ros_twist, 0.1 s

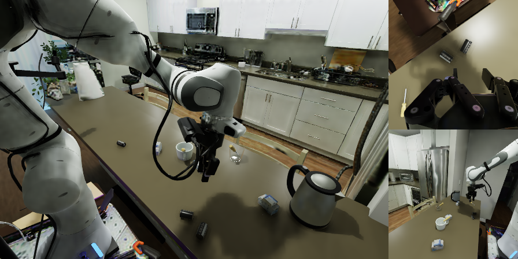R 339 -191 197, -22 1 -98, 54 84 -12, 50. Camera -17 -497 628, 62 61 -49, 71 -71 2

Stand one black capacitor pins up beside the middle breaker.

twist: {linear: {x: -0.084, y: 0.024, z: -0.230}, angular: {x: 0.27, y: -0.06, z: -0.75}}
gripper: {position: 0.050}
